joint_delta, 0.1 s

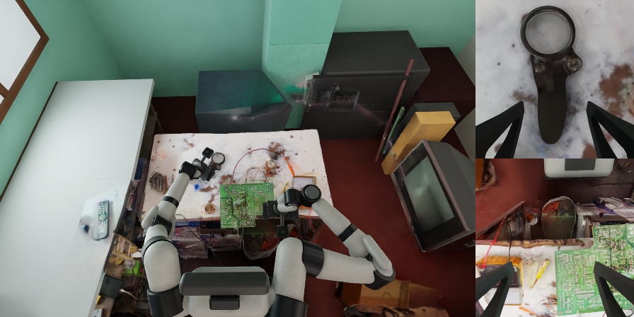R joints -3 73 -5 -141 -24 -50 -91, 313 -180 160, 2 1 -100, 2 100 1, 89. L joints -31 16 -27 -68 13 49 -24, 603 138 41, 43 -30 -86, -56 -83 1, 69. Camera -83 -45 1239, 53 2 -85, 0 -100 -3

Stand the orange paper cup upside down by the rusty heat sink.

L553633508348572472502502
